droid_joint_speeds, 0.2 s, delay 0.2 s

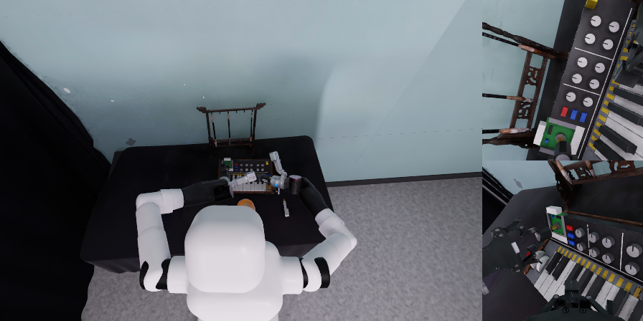R joints 40 39 -53 -73 78 28 21, 545 -77 99, 46 78 -43, 52 -63 -58, 0. L joints -73 23 103 -86 -54 53 36, 580 58 104, 83 -1 -55, -53 -29 -80, 23. Camera -148 -30 1257, 57 1 -82, -1 -100 -1

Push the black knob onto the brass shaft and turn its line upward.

[0.00, 0.00, 0.00, 0.00, 0.00, 0.00, 0.00, 1.00, -0.09, -0.05, 0.13, 0.08, -0.10, -0.10, 0.02, 1.00]
